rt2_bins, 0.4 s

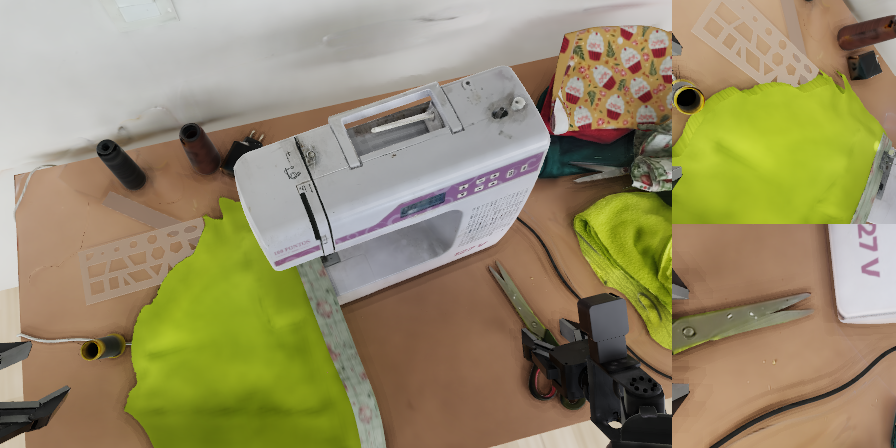R 260 -293 22, 54 16 -83, 29 -96 0, 55. L 166 389 155, 49 -43 -76, -64 -77 2, 71. Camera 164 25 808, 31 2 -95, 5 -100 0

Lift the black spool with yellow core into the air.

0 128 131 147 129 128 128 107 123 146 130 139 140 134 82
